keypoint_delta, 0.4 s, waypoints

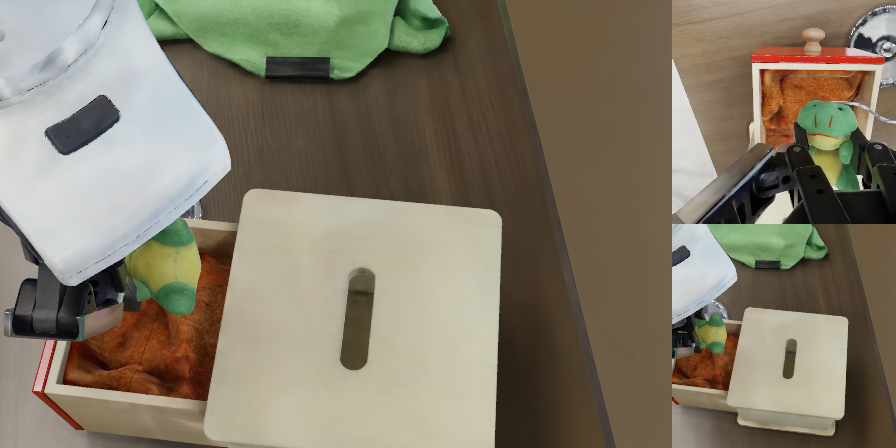R -113 418 183, -1 100 0, 7 0 100, 32. Camera 572, -1 90 44, 100 1 0

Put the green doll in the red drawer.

R498526497501499532498499469
